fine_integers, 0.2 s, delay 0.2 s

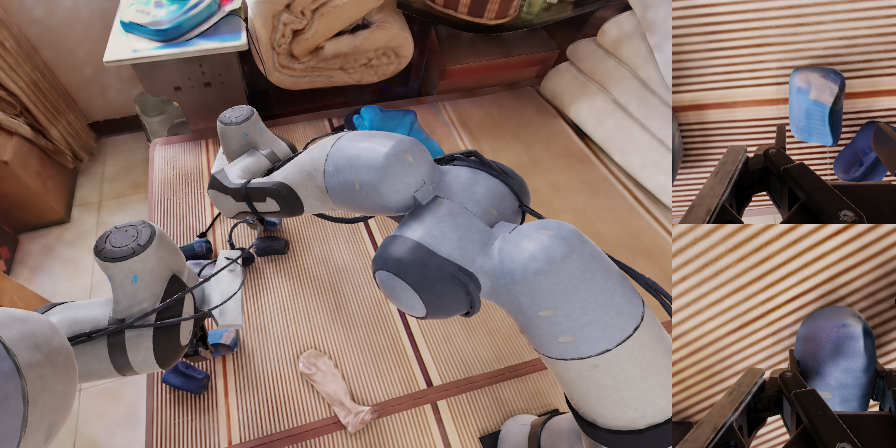R 660 79 16, 0 0 -100, -86 51 0, 48. L 373 235 88, -1 0 -100, -99 10 1, 69. Camera 88 59 794, 54 -16 -83, -29 -96 0
66004,7883,1577,-15522,27313,-73,4817,37339,23473,8813,21021,-23311,-102,6863

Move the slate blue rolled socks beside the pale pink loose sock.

65534,7758,5682,-15406,27379,-72,812,38520,23668,8976,20851,-23457,-115,6911
